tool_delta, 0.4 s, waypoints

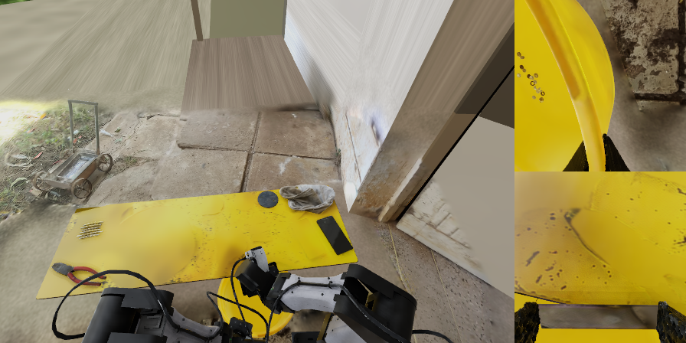R -2 847 311, -20 79 58, 95 0 33, 77. L -39 902 152, 19 90 40, -28 44 -85, 8. Camera 868, 0 74 67, 100 0 0

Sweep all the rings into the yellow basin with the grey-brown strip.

R497512461489493503460 L500500500500500500492
